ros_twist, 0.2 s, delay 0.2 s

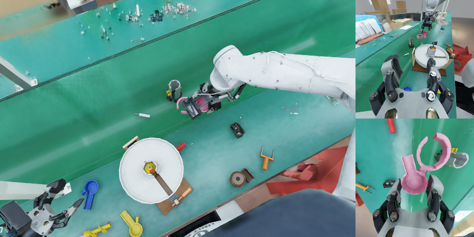R 455 -221 164, 5 24 -97, 99 11 8, 67. L 346 270 286, 43 -90 -9, -90 -43 0, 67. Camera 216 4 910, 29 -14 -95, -44 -90 0

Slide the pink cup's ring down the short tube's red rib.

right_twist: {linear: {x: -0.028, y: 0.086, z: 0.059}, angular: {x: -0.03, y: -0.02, z: 0.71}}
right_gripper: {position: 0.026}
left_twist: {linear: {x: 0.000, y: 0.000, z: 0.000}, angular: {x: 0.00, y: 0.00, z: 0.00}}
left_gripper: {position: 0.067}
